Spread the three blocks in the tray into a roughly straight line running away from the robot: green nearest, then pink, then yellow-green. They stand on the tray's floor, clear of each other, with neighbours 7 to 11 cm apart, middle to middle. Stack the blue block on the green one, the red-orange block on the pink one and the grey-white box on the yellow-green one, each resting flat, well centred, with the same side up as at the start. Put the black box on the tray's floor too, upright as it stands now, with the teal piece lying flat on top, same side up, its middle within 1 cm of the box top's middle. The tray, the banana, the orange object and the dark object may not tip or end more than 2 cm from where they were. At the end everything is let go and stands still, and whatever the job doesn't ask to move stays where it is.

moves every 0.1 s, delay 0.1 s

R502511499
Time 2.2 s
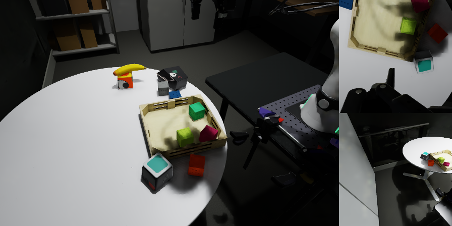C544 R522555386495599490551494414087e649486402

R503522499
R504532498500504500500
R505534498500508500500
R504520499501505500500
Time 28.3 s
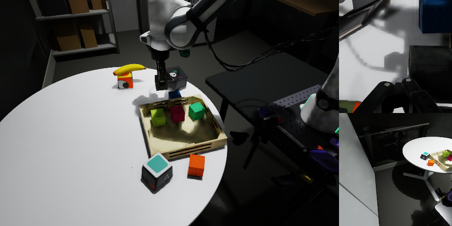C544 R490636437501600500515500401045e593511406

R498500470500497501490
R499501468500497500490
R499501466500498500490
R498500469500498500490
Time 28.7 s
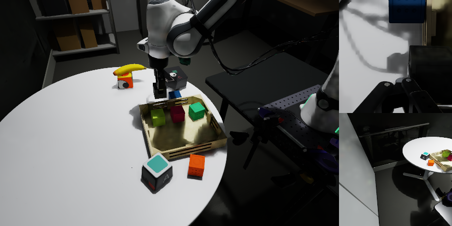C544 R488637423501600500520500402045e593510402

R499500472
R499500483500499501490
R500500487
R500500488500499500490
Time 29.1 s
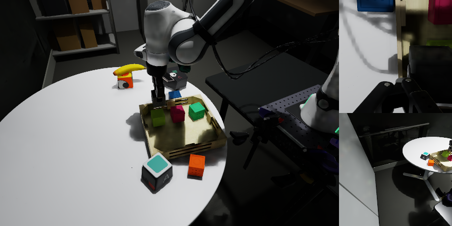C544 R487637413500600500522500402045e592510399

R500500483
R499500486
R499500492
R499500494500499500490
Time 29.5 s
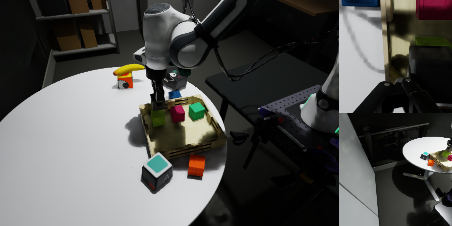C544 R487637407500600500523500403045e592510397

R500500493
R500500493
R500500493
R499500494
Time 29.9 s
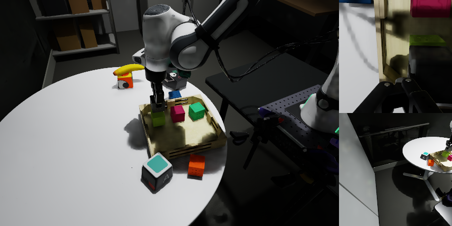C544 R487637405500600500524500403045e592510396

R500500497
hold
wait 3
R500505500
R500508500
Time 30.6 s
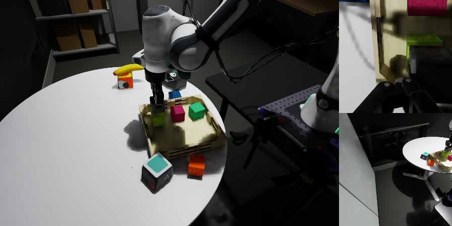C544 R487638404501600500524500403045e592511396

R499510500
R498508500
R498505500
R498505499
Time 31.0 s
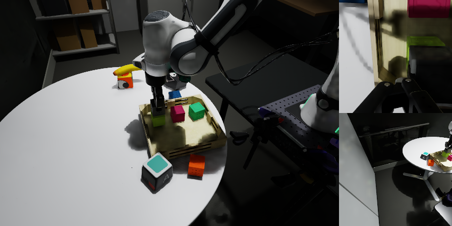C544 R487641404501600500524500403045e591512396

R499506499
R499506499
R499504500
hold
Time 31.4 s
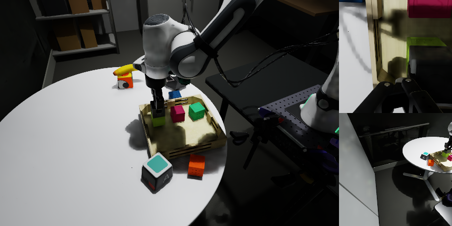C544 R487643404501600500524500403045e590513396

hold
hold
R499500500501501501519
R499499500501501501519
R500500500500500501519
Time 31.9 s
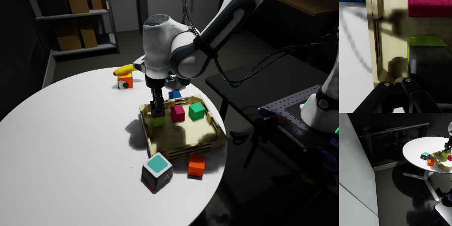C544 R487643404500600500523500403048e590513395

R501500500500500500513
hold
hold
hold
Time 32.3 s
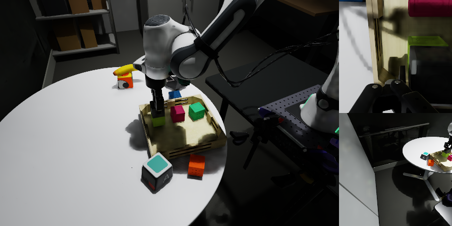C544 R487643404500600501523501403064e590513395

hold
R501489500
R501480500
R501474495
R501478490500498500500
R501489477500496500500
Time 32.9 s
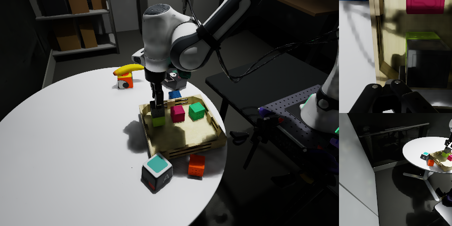C544 R486635402500600500523501403064e593510395

R501495469500495500500
R501501465500494500523
R501502467500493500523
R500504468500492500521
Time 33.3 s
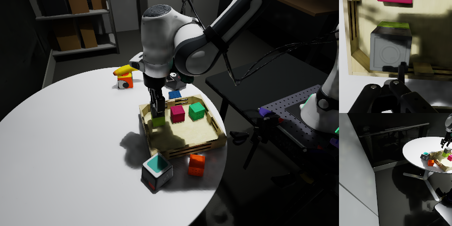C544 R487633389500600500532500405071e594509391

R499506467500491500511
R498508466500491500500
R498508468500491500500
R498507468500491500500
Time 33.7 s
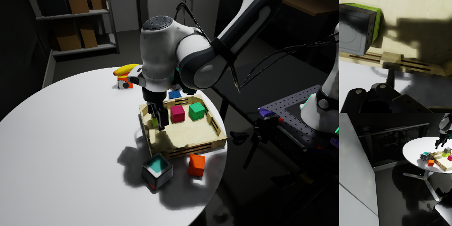C544 R487635374500600500544500410087e593510387

R499507467500491500500
R499507467500491500500
R498508468500491500500
R498507468500492500500
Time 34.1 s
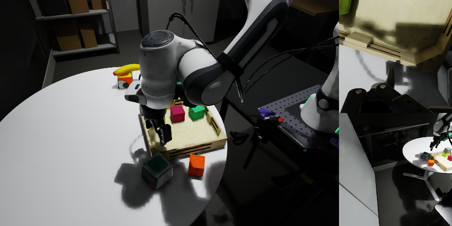C544 R487638360500600500556500417087e592513383

R498507470500493500500
R499504481500496500500
R499503487500497500500
R499503487
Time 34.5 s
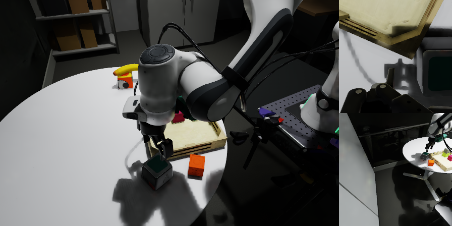C544 R487640349500600500563500423087e590515379

R499504483500497500500
R499504486
R499502492500498500500
R499502493
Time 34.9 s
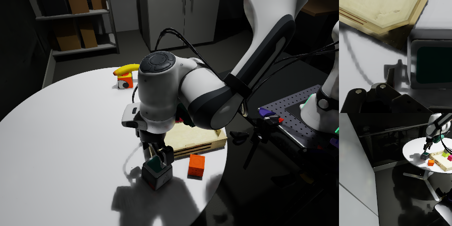C544 R487642343500600500566500425087e589517377

R499502492
R499502493500499500500
R499502493
R499502494
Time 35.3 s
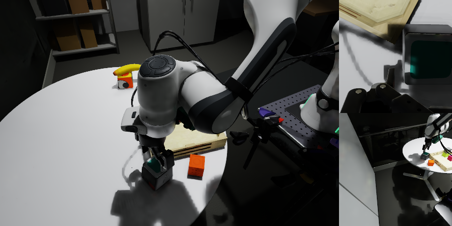C544 R487642340500600500567500426087e589518376

R499502496
hold
hold
hold
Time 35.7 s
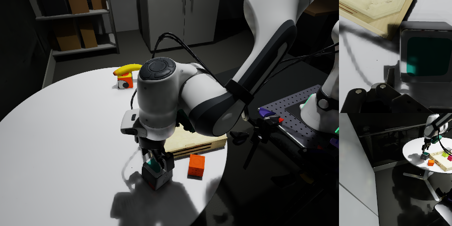C544 R487643339500600500567500426087e588518376

R502506503500499500500
R505511505
R504518504
R501518501
R499515499
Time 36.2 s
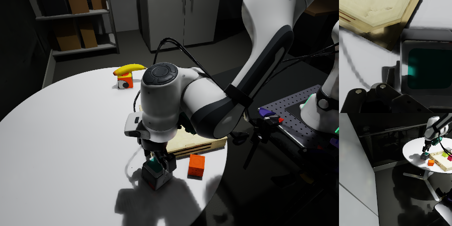C544 R488648341500600500568500426087e588519376

R499511499
R499508500
R499508500
R499508500
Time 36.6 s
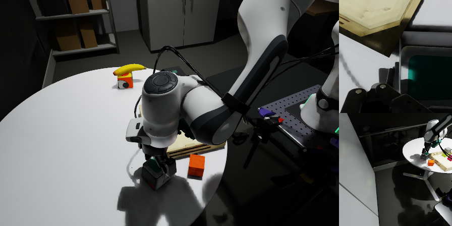C544 R488652341500600500568500427087e586522376

R499505499
R499505499
R499506500
R499505500
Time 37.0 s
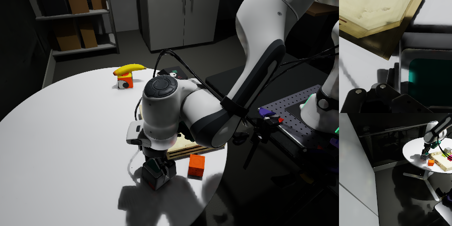C544 R489655341500600500568500427087e585523375

R499503500500500500460
R499500499500500500460
R500501500500499500460
R500501499500499500460
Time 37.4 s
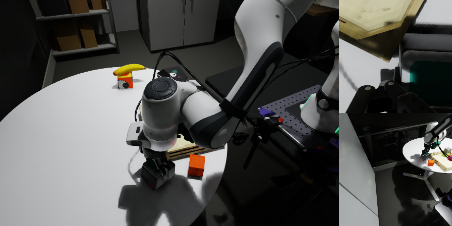C544 R488656341500600500568500427074e585524375

R500501500500500500460
R500501500500500500460
R500496500500500500460
R500491500
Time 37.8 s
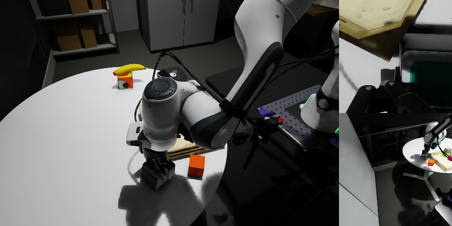C544 R488656341500600500568500427073e585524375

R500481500
R501475500
R502469499
R502467499
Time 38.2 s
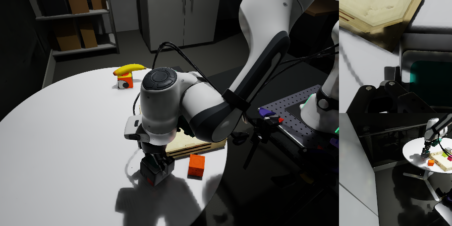C544 R488648341500600501568501427073e587520376

R504474509499502500490
R506483520499505500490
R508494531500510500490
R508496532500513500490
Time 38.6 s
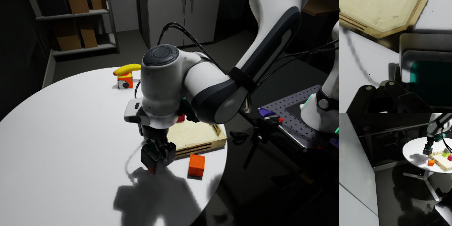C544 R489638347500600500563500423073e592514379

R507497523500510500490
R506497524499512501490
R507498529499516501490
R506498522500510500490
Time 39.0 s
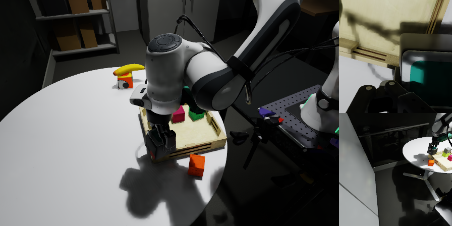C544 R492638359500600501547500412073e594510382

R505498521500509500490
R506498524499512500490
R507499527500510501490
R505504520500506501490
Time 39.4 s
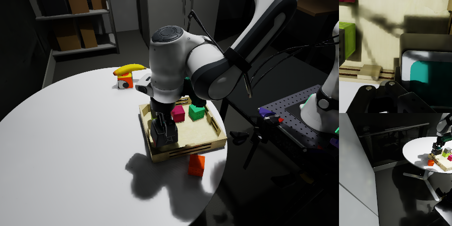C544 R494637370501600501532500405073e596508384

R505511513500505500490
R502521510
R499523504
R499522497
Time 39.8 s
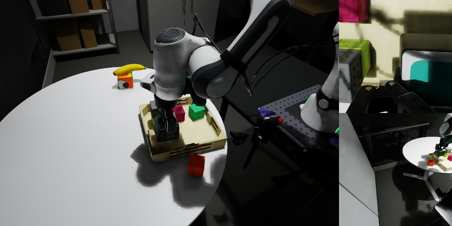C544 R496643376501600501526501403073e595509385

R498513497
R498509500
R499509500
R499510500
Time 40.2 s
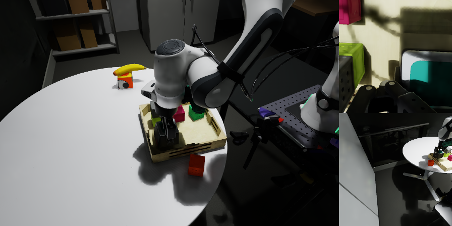C544 R496649375501600501526501403073e592512384

R499508499
R499505499
R499505500
R498507499
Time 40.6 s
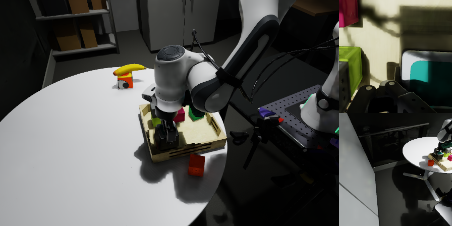C544 R496653376501600501526501403073e590514384

R498506499
R499503499
R499500500
R500499500
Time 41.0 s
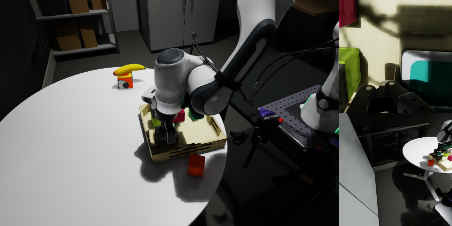C544 R496655375501600501526501403073e589515384

hold
R500499500499500501514
R500499500499500501514
R500499500499499501514
R500499499499499500509
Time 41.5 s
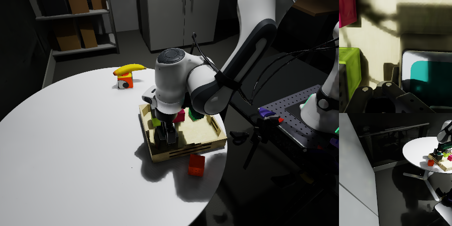C544 R496655376500600501526501404083e590515384

hold
hold
hold
hold
hold
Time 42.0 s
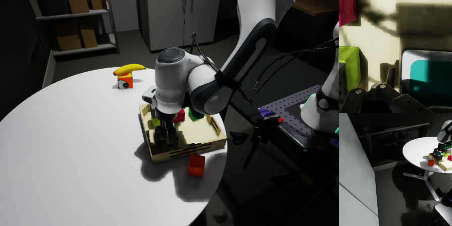C544 R496655375500600500527500404087e590514384

hold
R500490500
R500481500
R503473499
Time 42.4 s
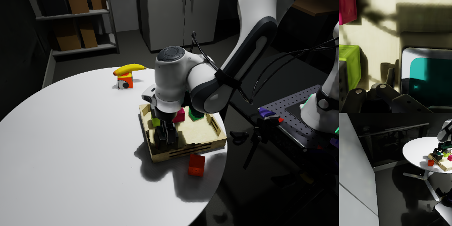C544 R496652375500600500527500404087e591513384

R505474497
R510482490501503500500
R515487484501506500500
R521494478501509500484
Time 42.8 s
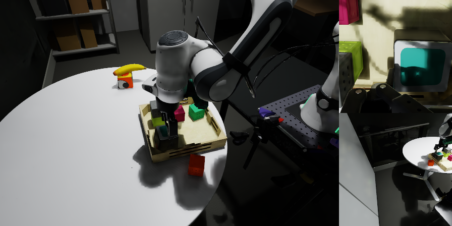C544 R498642372500600499524499403087e596508384

R523498477501511501484
R518500482500509501487
R518502482500510501500
R520503481500514500500
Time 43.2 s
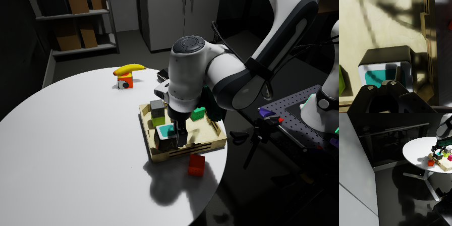C544 R507641363500600500509500400071e601504381

R517503482501510500500
R515503482501508501500
R512503488501509501500
R514504486500507501500
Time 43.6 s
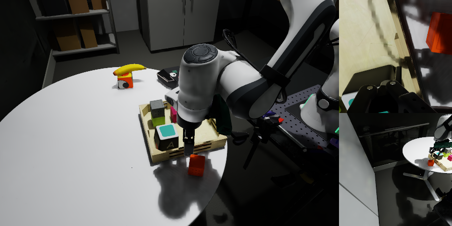C544 R514643355500600500494500400072e604503378

R512504487500506501500
R507502494500504501500
R505503495500502500500
R504503495500502500500
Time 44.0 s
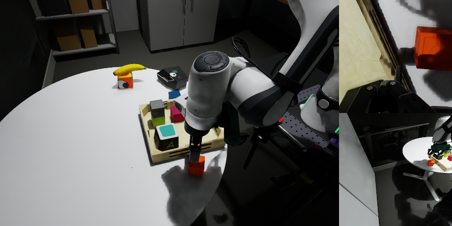C544 R519644351500600500487500401072e605503376

R505505494501502500500
R504505495501502501500
R503505496
R502504497500502501500
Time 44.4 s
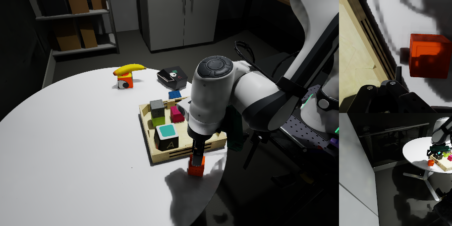C544 R521645348500600500484500401072e606503374

R503504496
R501503497
R500502499
hold
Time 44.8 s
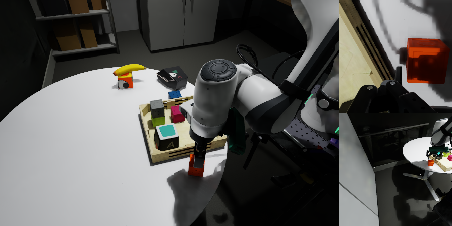C544 R522646347500600500483500401072e606503374

hold
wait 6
R500508500
R500515499500501500500
R500513499
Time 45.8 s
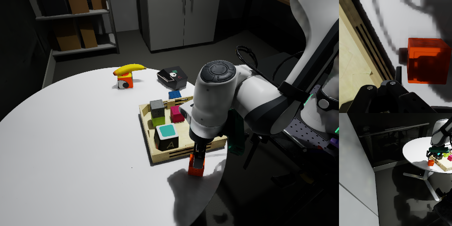C544 R522648347500600500482500402072e605504373

R499509499
R499506500
R500509500
R499509499
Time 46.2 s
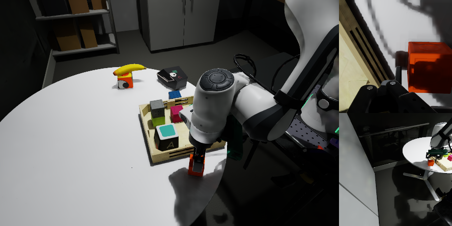C544 R522653347500600500482500402072e602506372

R499506499
R500505499
R500506499
R500506499
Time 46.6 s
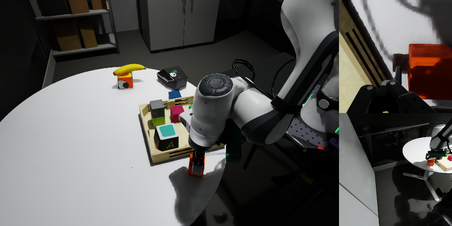C544 R522656347500600500482500402072e601508371

R499503499500500500460
R500501500500500500460
R500500500500500500460
R500501500500500499460
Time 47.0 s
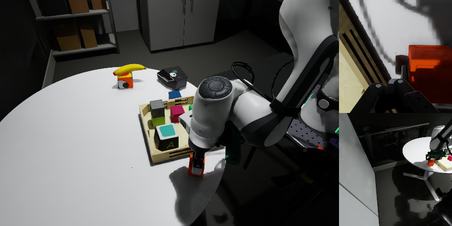C544 R522657347499600500482500402054e600509370

R500501500500500499460
R500501500500500500460
R500501500500500500460
R500501500500500500460
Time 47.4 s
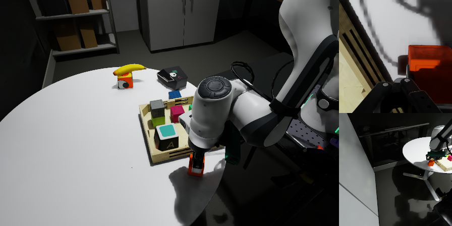C544 R522657347500600501481500402048e600509370

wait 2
R500493500
R500484500
R501470502
R502462505
